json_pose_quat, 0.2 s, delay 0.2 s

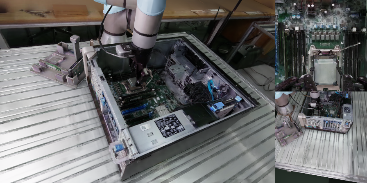R 335 -27 62, 0 0 -100, -100 -1 0, 43. Camera 717 -271 494, -55 39 -74, 42 90 16
{"arm": {"position": [0.335, -0.027, 0.062], "rotation": [0.000, -0.712, 0.702, 0.003], "gripper": 0.043}}

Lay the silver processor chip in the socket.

{"arm": {"position": [0.334, -0.026, 0.056], "rotation": [-0.001, -0.712, 0.702, 0.004], "gripper": 0.033}}
